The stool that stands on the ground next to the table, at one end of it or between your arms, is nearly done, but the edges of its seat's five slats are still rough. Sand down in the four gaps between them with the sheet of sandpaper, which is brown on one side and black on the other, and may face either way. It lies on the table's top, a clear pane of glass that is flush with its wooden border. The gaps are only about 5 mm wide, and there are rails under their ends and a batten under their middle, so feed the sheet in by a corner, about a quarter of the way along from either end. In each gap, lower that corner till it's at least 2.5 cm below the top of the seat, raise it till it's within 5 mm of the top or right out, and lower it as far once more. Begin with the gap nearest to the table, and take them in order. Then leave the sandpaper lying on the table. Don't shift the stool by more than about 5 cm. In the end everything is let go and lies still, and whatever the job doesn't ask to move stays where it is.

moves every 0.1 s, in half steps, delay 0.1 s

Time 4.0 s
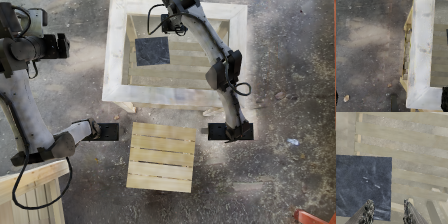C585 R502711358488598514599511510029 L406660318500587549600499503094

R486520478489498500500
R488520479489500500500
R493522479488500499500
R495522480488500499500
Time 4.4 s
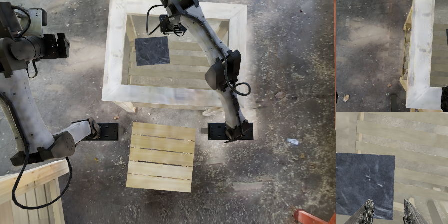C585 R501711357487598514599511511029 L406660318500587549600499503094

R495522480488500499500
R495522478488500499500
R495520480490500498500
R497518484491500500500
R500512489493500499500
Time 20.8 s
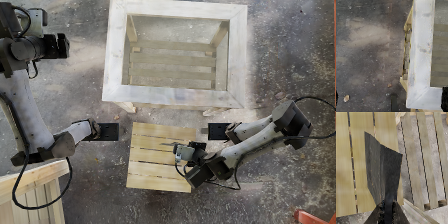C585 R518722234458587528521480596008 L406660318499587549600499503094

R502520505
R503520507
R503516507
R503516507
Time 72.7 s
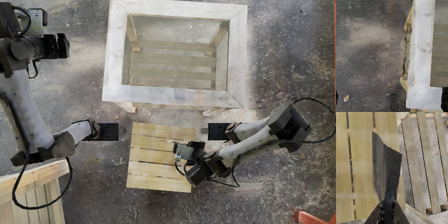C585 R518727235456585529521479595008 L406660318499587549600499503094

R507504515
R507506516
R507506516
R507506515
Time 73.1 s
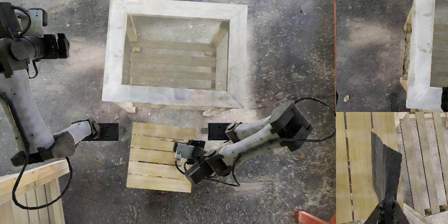C585 R518727237456585529521478595008 L406660318499587549600499503094

R505504511
R504504509
R504506509
R506506508
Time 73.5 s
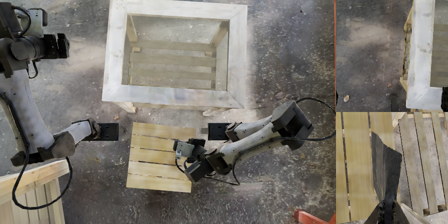C585 R518726238456585530521478595008 L406660318499587549600499503094

R505506506
R504504505
R504506505
R503506503
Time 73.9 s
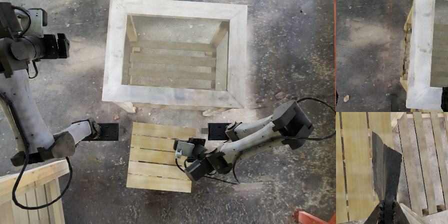C585 R518726239456585530521478595008 L406660318499587549600499503094

R503506503
R503504501
hold
hold
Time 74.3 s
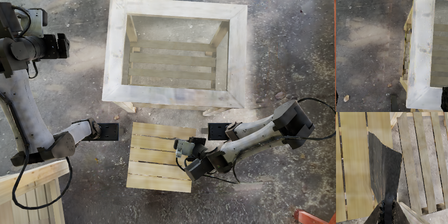C585 R519727239457585529521478595008 L406660318499587549600499503094

hold
hold
hold
hold
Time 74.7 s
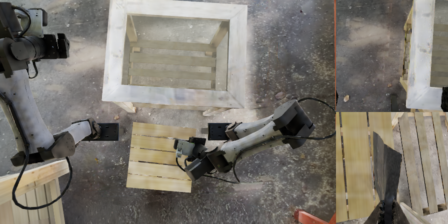C585 R519727239457585529521478595008 L406660318499587549600499503094

hold
hold
hold
hold
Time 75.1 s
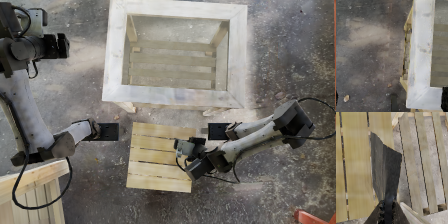C585 R519727239457585529521479595008 L406660318499587549600499503094

hold
hold
hold
hold
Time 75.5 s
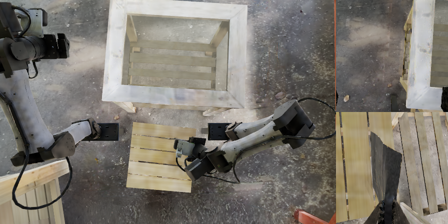C585 R519727239457585529521478595008 L406660318499587549600499503094

hold
hold
hold
hold
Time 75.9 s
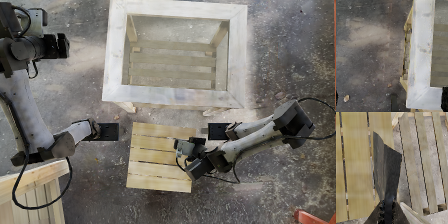C585 R519727239457585529521478595008 L406660318499587549600499503094

hold
hold
hold
hold
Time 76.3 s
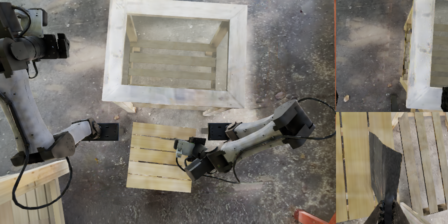C585 R519727239457585529521478595008 L406660318499587549600499503094

hold
hold
hold
hold
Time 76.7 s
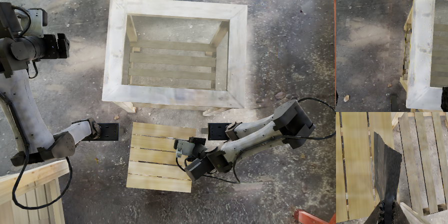C585 R519727239457585529521478595008 L406660318499587549600499503094

hold
hold
hold
hold
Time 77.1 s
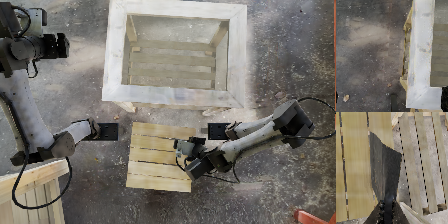C585 R519727239457585529521478595008 L406660318499587549600499503094

hold
hold
hold
hold
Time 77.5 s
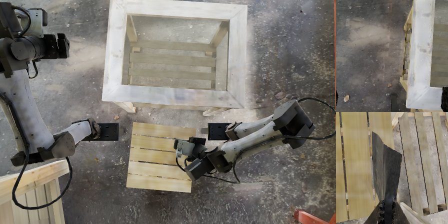C585 R519727239457585529521478595008 L406660318499587549600499503094

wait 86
R498500501
hold
R499500503
hold
hold
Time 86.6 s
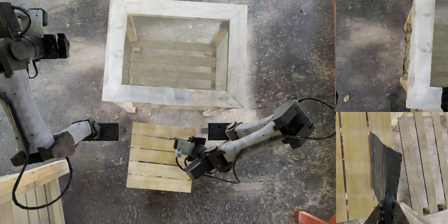C585 R519727239457585529521478595008 L406660318499587549600499503094

hold
hold
hold
hold
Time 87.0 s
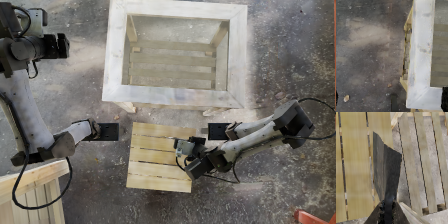C585 R519727239457585529521478595008 L406660318499587549600499503094

hold
hold
hold
hold
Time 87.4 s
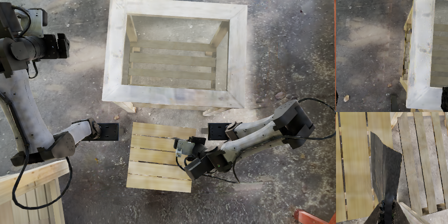C585 R519727239457585529521478595008 L406660318499587549600499503094

hold
hold
hold
hold
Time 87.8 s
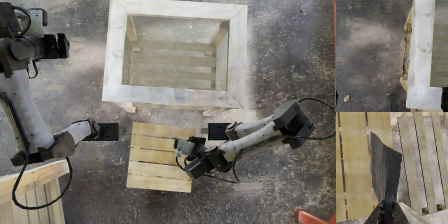C585 R519727240457585529521478595008 L406660318499587549600499503094

hold
hold
hold
hold
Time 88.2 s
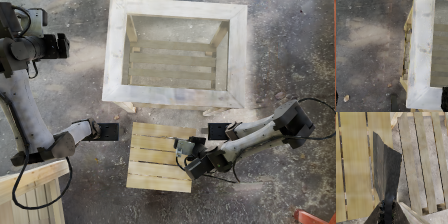C585 R519727239457585529521478595008 L406660318499587549600499503094

hold
hold
hold
hold
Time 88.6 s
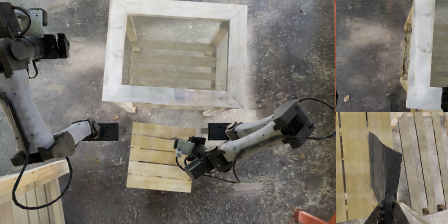C585 R519727239457585529521478595008 L406660318499587549600499503094

hold
hold
hold
hold
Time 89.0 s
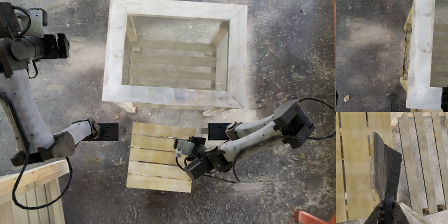C585 R519727239457585529521478595008 L406660318499587549600499503094

hold
hold
hold
hold
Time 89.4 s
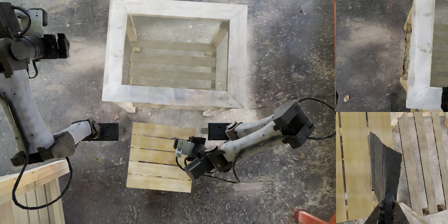C585 R519727239457585529521478595008 L406660318499587549600499503094

hold
hold
hold
hold
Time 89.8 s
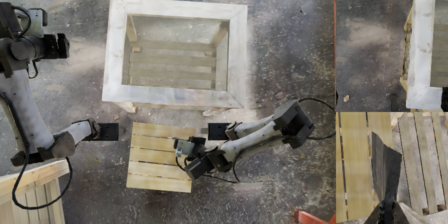C585 R518727239457585529521478595008 L406660318499587549600499503094

hold
hold
hold
hold
hold
hold
hold
hold
hold
hold
hold
hold
hold
hold
hold
hold
hold
hold
hold
hold
hold
hold
hold
hold
hold
hold
hold
hold
hold
hold
hold
hold
hold
hold
hold
hold
hold
hold
hold
hold
hold
hold
hold
hold
hold
hold
hold
hold
hold
hold
hold
hold
hold
hold
hold
hold
hold
hold
hold
hold
hold
hold
hold
hold
hold
hold
hold
hold
hold
hold
hold
hold
hold
hold
hold
hold
hold
hold
hold
hold
hold
hold
hold
hold
hold
hold
hold
hold
hold
hold
hold
hold
hold
hold
hold
R499500498
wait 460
R500518500
R500534500
R500544500
R499542498
R493532494496500506492
R490524493496500506492
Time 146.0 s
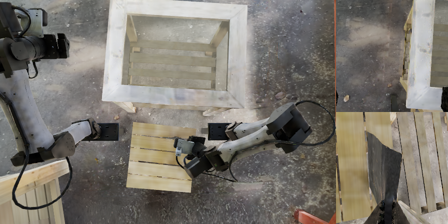C585 R520734240459586530520476595008 L406660318499587549600499503094

R493522494496502506492
R493522494
R496524495
R496522495
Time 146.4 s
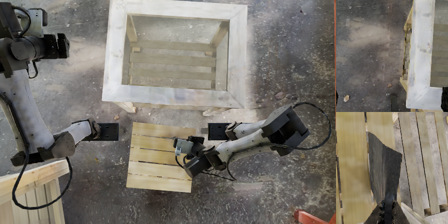C585 R519737240458586530521477595008 L406660318499587549600499503094

R496512495
R496504495
R497502497
hold
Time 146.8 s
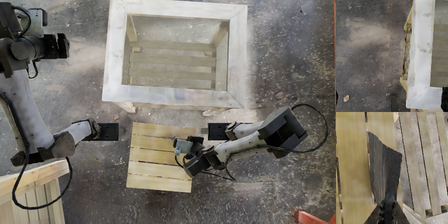C585 R519738240458586530521477595008 L406660318499587549600499503094

hold
hold
hold
hold
hold
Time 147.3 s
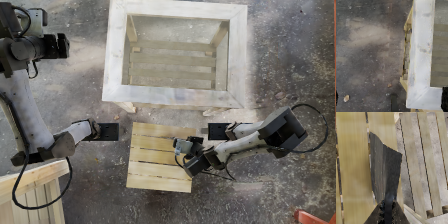C585 R519738240457585529522478595008 L406660318499587549600499503094

R500490500
R500478500
R500462500
R499448498
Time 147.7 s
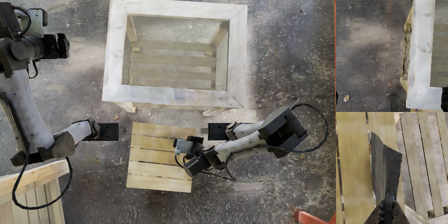C585 R518737240456585529522479595008 L406660318499587549600499503094

R499444498
R500446500
R506464504504498494492
R507476506504498494492
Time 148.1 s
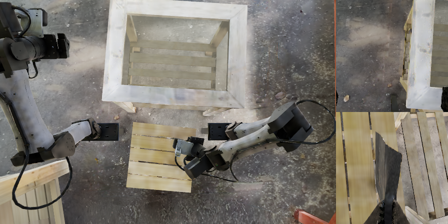C585 R517730239454585527523481596008 L406660318499587549600499503094

R507484506505498496492
R503484503
R501500502
R500514500
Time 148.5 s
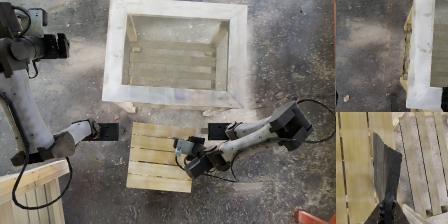C585 R518731239456585528522480595008 L406660318499587549600499503094

R499524498
R501532502
R501534502
R497526499
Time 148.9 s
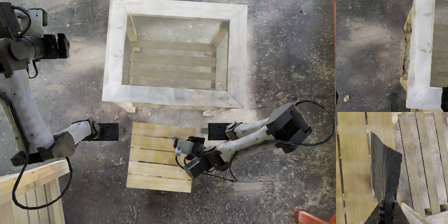C585 R519734240457586529522478595008 L406660318499587549600499503094

R495524498
R495522498
R497524497
R497520499
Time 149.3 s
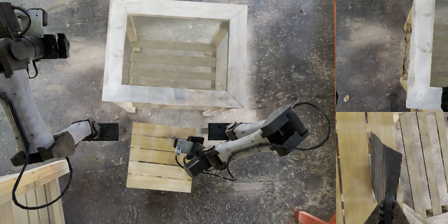C585 R519737240457585529522478595008 L406660318499587549600499503094

R497512499
R497506499
R499504498
R500504500
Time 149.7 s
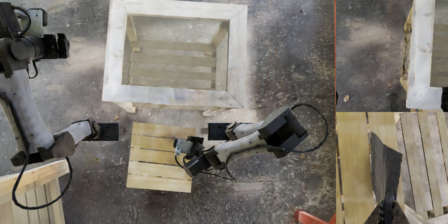C585 R519738239457585529522479595008 L406660318499587549600499503094

R500504500
R500504500
R500504500
R501504502
R501504502
R503504501
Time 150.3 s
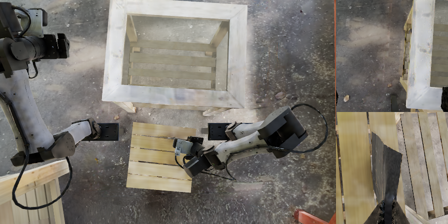C585 R518738239456585529522479595008 L406660318499587549600499503094

hold
hold
hold
hold
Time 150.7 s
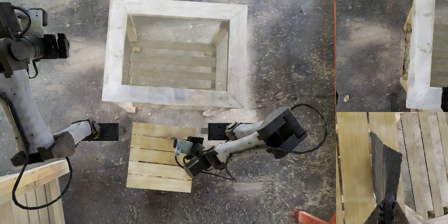C585 R519738239456585529521479595008 L406660318499587549600499503094

R499494503
R499488503
R499476503
R499466503
R497452499
R496444500
R498444501
R502446504
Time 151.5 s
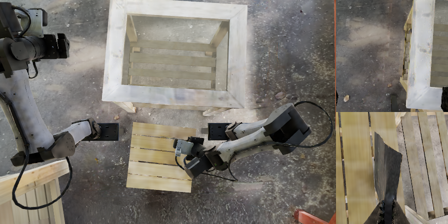C585 R518733238455585527522481596008 L406660318499587549600499503094

R504456505
R504460505
R503470501
R501474497
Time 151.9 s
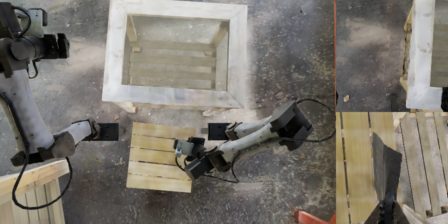C585 R518729239456585528521479595008 L406660318499587549600499503094

R498478490
R496480486
R495482480
R495484480
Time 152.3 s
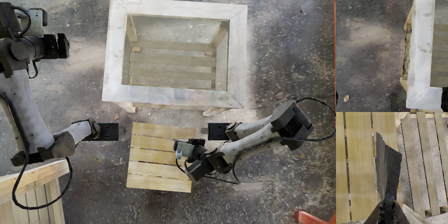C585 R518728237455585528519479596008 L406660318499587549600499503094

R496486476
R495486474500506500492
R496486471500506500492
R496486471500508500492
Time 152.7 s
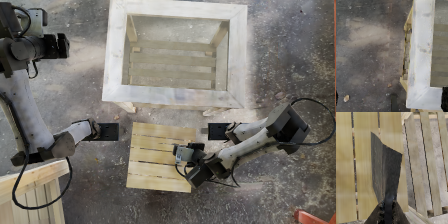C585 R517728232455585527519479596008 L406660318499587549600499503094

R497486473500508500492
R497486473500508500492
R500486485500506500492
R499486487502506499492
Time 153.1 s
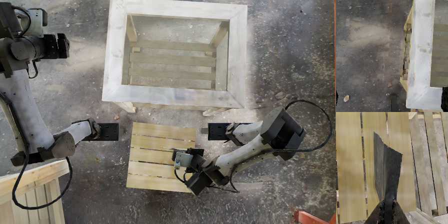C585 R517728226455585527519480596008 L406660318499587549600499503094

R500488489502506499492
R499488487
R500488489
R500488489
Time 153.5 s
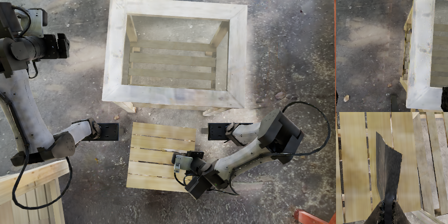C585 R517728224455585527520480596008 L406660318499587549600499503094

R498488490
R499490492
R501490497
R500492500
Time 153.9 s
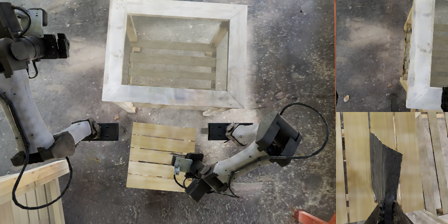C585 R516728222455585527520480596008 L406660318499587549600499503094

R501490502
R499492503
R499490503
R499490503
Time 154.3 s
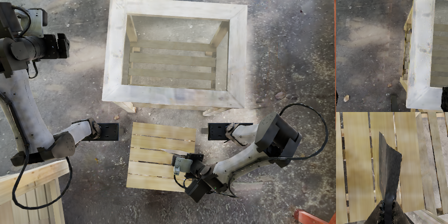C585 R516729222456585527520480596008 L406660318499587549600499503094

R498490501
R498490501
R499490503
R502494504
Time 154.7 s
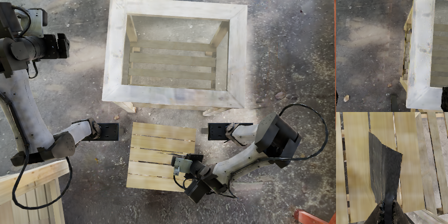C585 R516728222455585527521480596008 L406660318499587549600499503094

R504498505
R503498503
hold
hold
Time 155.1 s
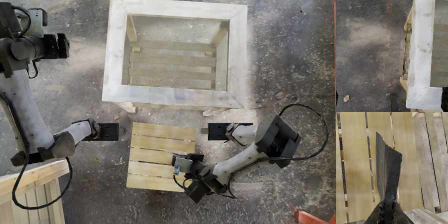C585 R516728223457585529522479595008 L406660318499587549600499503094

hold
hold
hold
hold
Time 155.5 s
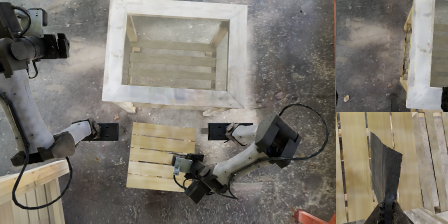C585 R516728223456585529522479595008 L406660318499587549600499503094

hold
hold
hold
hold
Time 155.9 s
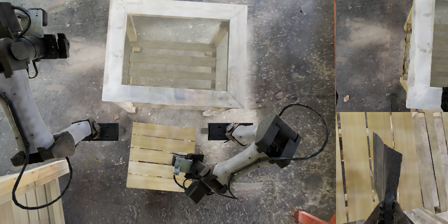C585 R516728223456585529522479595008 L406660318499587549600499503094

hold
hold
hold
hold
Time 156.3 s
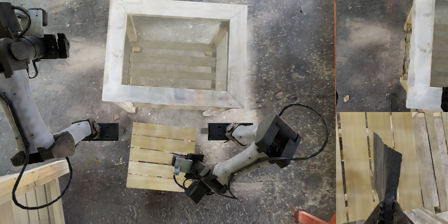C585 R516728223456585529522479595008 L406660318499587549600499503094

hold
hold
hold
hold
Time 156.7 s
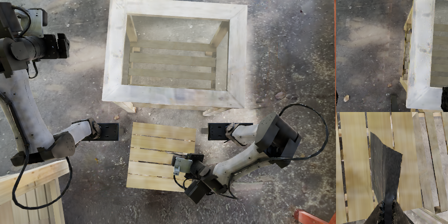C585 R516728223456585529522479595008 L406660318499587549600499503094

hold
hold
hold
hold
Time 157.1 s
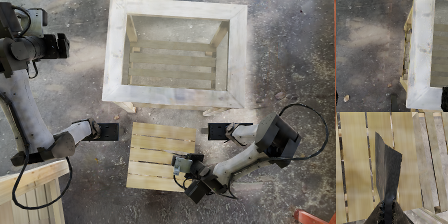C585 R516728223456585529522479595008 L406660318499587549600499503094

hold
hold
hold
hold
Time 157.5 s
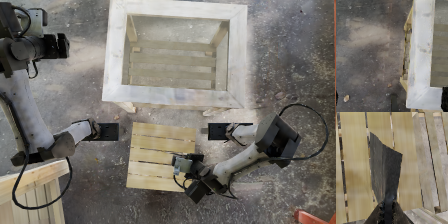C585 R516728223456585529522479595008 L406660318499587549600499503094

hold
hold
hold
hold
